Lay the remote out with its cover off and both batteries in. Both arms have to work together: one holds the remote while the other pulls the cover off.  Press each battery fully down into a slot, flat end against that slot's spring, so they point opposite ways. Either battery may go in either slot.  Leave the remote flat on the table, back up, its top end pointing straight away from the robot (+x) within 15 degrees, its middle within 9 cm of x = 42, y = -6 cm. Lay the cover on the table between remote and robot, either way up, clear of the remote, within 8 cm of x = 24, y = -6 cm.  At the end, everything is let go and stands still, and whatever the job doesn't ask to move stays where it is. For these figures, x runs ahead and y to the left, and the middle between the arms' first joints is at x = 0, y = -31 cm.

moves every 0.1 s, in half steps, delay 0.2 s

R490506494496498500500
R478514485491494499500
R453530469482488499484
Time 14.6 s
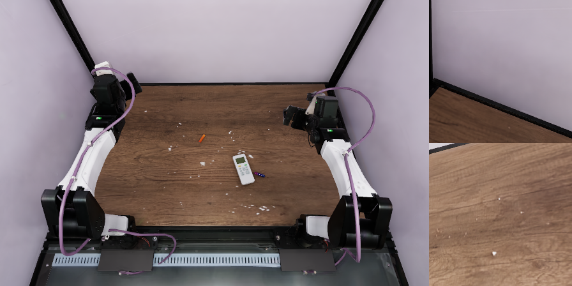C558 R575681396491560579596525492097 L416651412478526594594479528096

R429542455474482497484
R402562434466476492489
R388574417459474488500
R384584405454472483500
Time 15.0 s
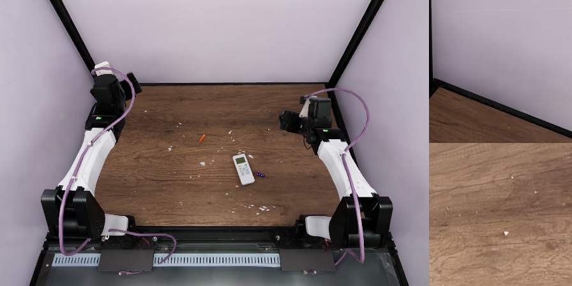C558 R565686392484568572597524499081 L416651412478526594594479528096

R387588403453474477500
R394592404454476471500
R397596406455476465500
R413580418464480463500
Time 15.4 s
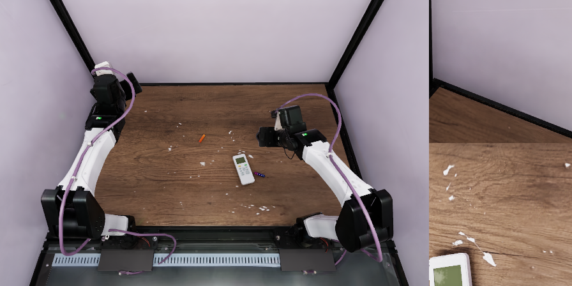C558 R543698378478583552597517515081 L416651412478526594594479528096

R426560432473484466500
R450530459485492473500
R464510479495496481500
R484496495500502488500
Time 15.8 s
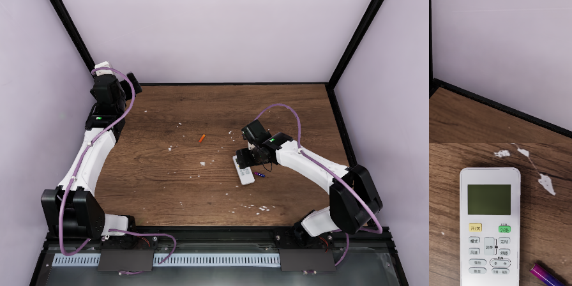C558 R529712364486594531596505528081 L416651412478526594594479528096

R495490504502504492500
R502486508505506496500
R501486510505504496500
R499486509504504498500
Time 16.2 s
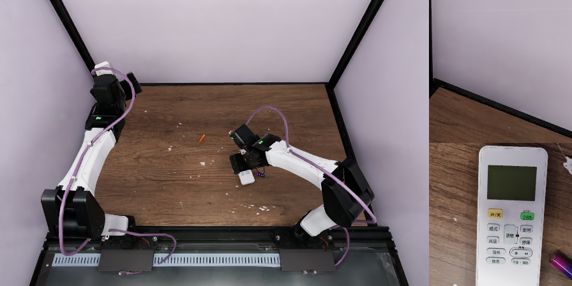C558 R527714362490595529596501529081 L416651412478526594594479528096

R499486509
R499488506
R498492503
hold
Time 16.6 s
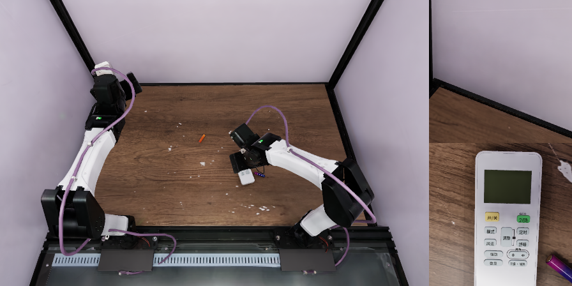C558 R527712364491595531596501527081 L416651412478526594594479528096

hold
hold
hold
hold
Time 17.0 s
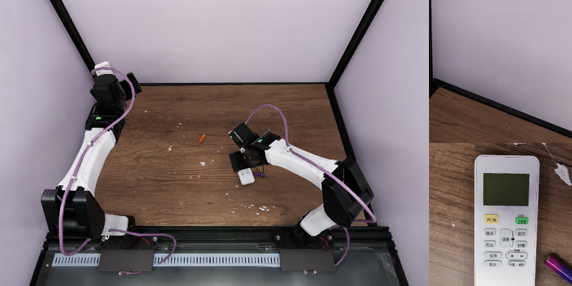C558 R527712363492595531596500527081 L416651412478526594594479528096

R500510504
R501522505
R503548511500502500500
R503568515
R507566511
R508564509
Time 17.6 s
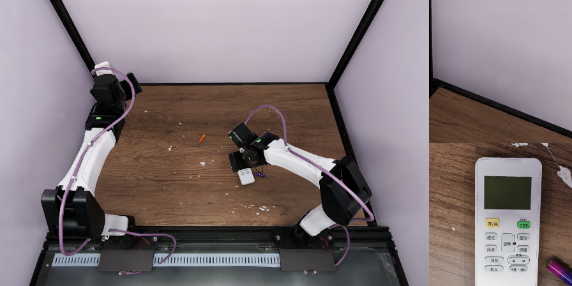C558 R526715364492595531596499527081 L416651412478526594594479528096

R506550510
R506548510505502503500
R506546506
R507540504
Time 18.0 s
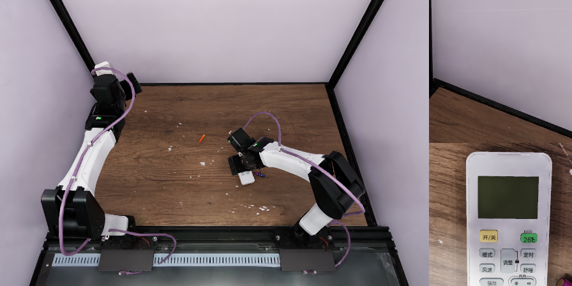C558 R526723365493595530597499526081 L416651412478526594594479528096

R507534504
R508532502
R509532501
R512530500
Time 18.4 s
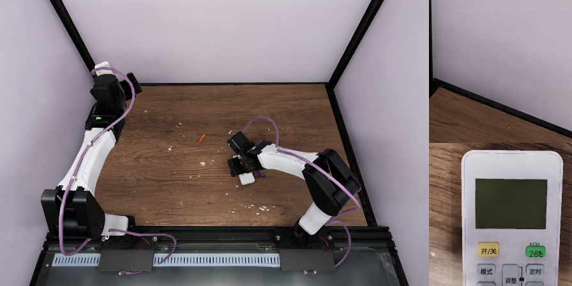C558 R526727366492595531597499526081 L416651412478526594594479528096

R512530500
R513528498
R513524498
R513520498
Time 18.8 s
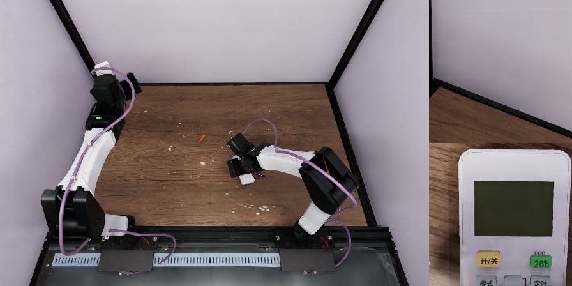C558 R526730366492595532597500526081 L416651412478526594594479528096

R513516498
R514516496
R514516496
R515516495
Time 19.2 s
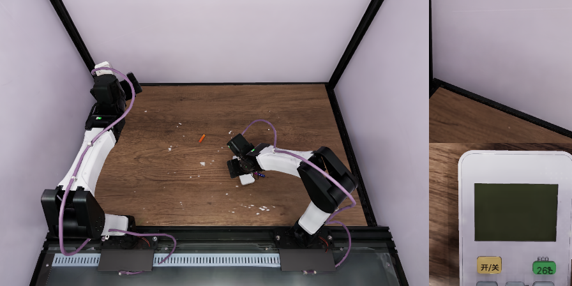C558 R526730366492594532597500526081 L416651412478526594594479528096

R512514495
R508508498
R502502501
hold
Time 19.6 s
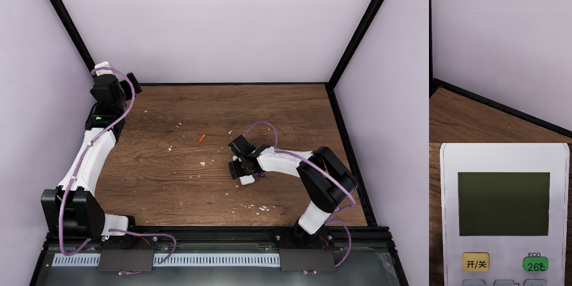C558 R527732365493595531597499525081 L416651412478526594594479528096

hold
hold
hold
R500500500500500500460
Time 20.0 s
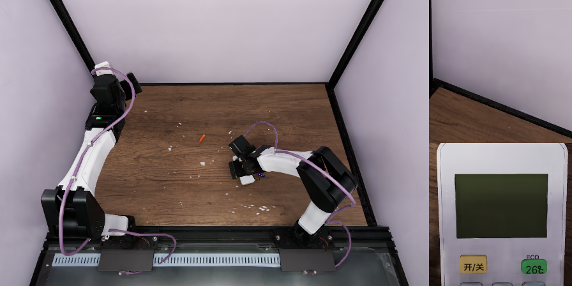C558 R527732366492595532597499525081 L416651412478526594594479528096

R501500498500500500460
R500500500500500500460
R501500498500500500460
R501500498500500500460
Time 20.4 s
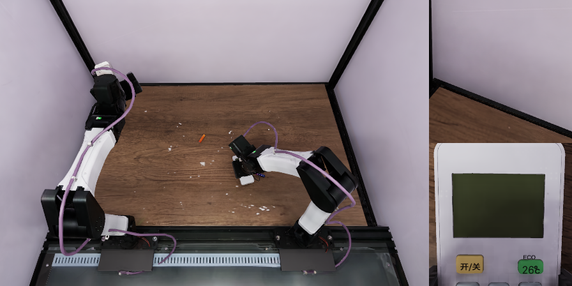C558 R527732366492595532597499525053 L416651412478526594594479528096

R500500500500500500460
R501492498
R501484498
R497468501499502506490 L503500499
R494450503500504512490 L506502497502502497500
R485430510500510528490 L524510486503508488486
R470412520504516546490 L541516477506516478486
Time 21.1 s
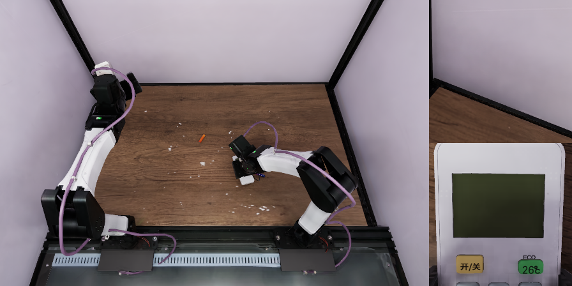C558 R528732365493595531597499525053 L416651412478526594594479528096

R453402530506522570490 L573518461513526461491
R440402537507526585490 L602506448521536447500
R430404538504526597490 L624498437525544436500
R424410535501522602490 L634496436525550429500
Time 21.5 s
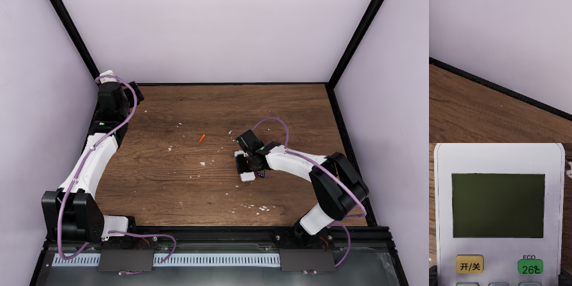C558 R526722369473590535596524514053 L425661406491530595592466520082

R419404536499514606490 L638498437521552424500
R414392541502508609490 L640502438514554423500
R410376545502498612490 L643502437508556422500
R408366544504492613490 L642500434504556421500
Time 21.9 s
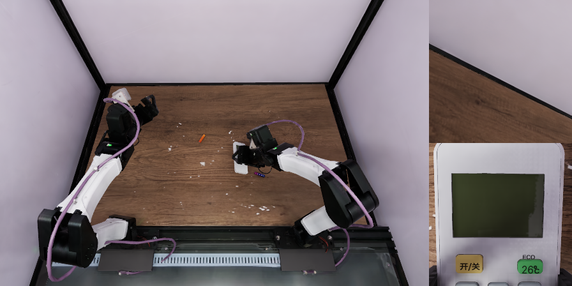C558 R520715374444573538579561500053 L444668396522525594578437499082

R407360546504478613490 L641498431498558423500
R409362542503468610490 L640498429495558425500
R408354539504452601490 L637494427491560428500
R410338536507442596490 L637498427486560432500
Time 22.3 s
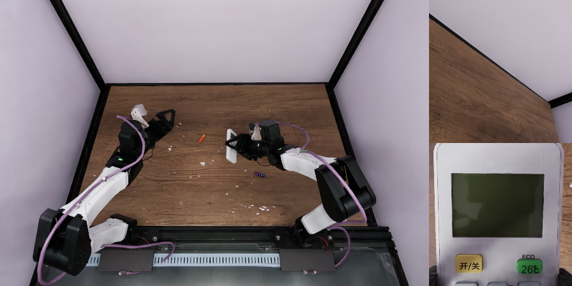C558 R512706381419545537548588499053 L462675387548520585554417488082

R413322535517434583490 L626502434482558439500
R422316531523432573490 L614498439483554446500
R445344512523440552490 L584484451488542456500
R463378497520448537490 L562474460493532464500
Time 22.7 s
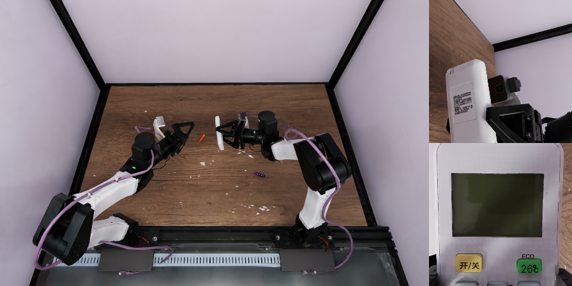C558 R499692390402510518511599501053 L481681378573513567527404490082

R480416482515462522490 L537468473502520473500
R490442481513474514490 L522468482504514481500
R497460482509484508490 L511476488504508489500
R496466486509488505490 L507480492505506491500
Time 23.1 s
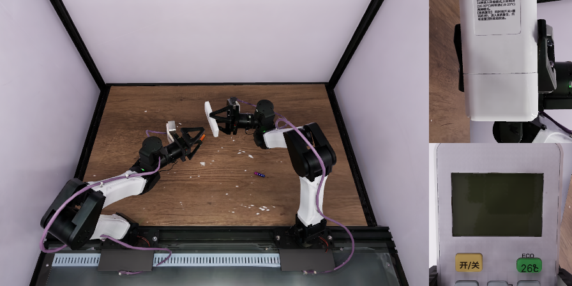C558 R495681392400495501495600506053 L488681374581506558513401493082

R497470494510492503490 L507484492506506494500
R496472495510492503490 L507486492505506496500
R497474498508494502490 L504490493504504498500
R497480498505496503490 L503496495
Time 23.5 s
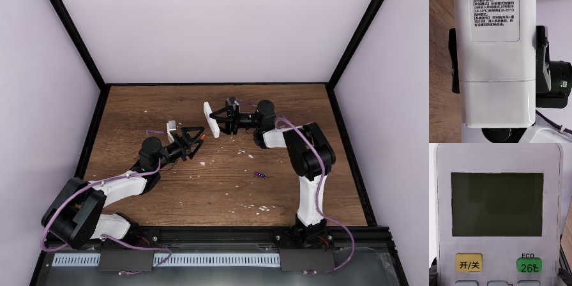C558 R495679390400494497494600507053 L489679374582503557510401491082

R499490497
hold
hold
hold
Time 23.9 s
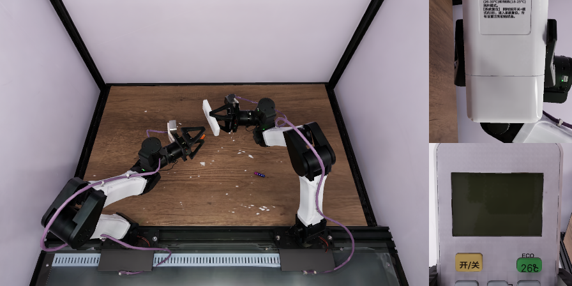C558 R495677390400493495493599510053 L489678373583502556509401490082

hold
L509500505
L517498507
L529498514
L535492523
L534480529505494496500
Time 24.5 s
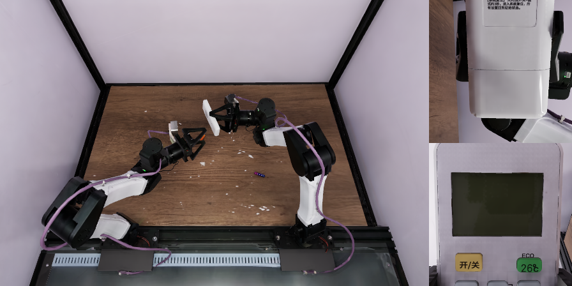C558 R495677390400493495493599510053 L491680372584504554510401491082

L526470531506494494500
L519468532507492492500
L515468530506492494500
L517470531507492495500
